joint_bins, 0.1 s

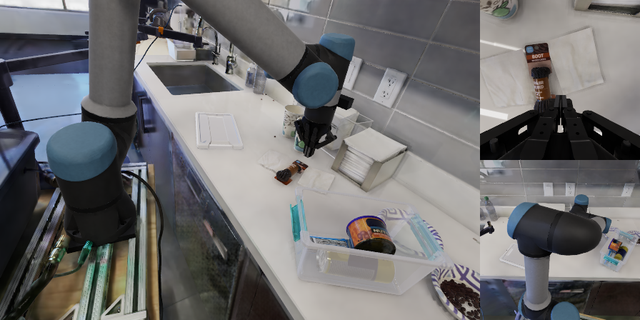R joints -197 -79 110 -126 -88 -36, 553 -21 113, 8 1 -100, 33 -95 2, 1. Camera 87 -486 478, 39 73 -57, 91 -39 12

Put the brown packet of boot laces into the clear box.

128 128 128 128 128 128 123
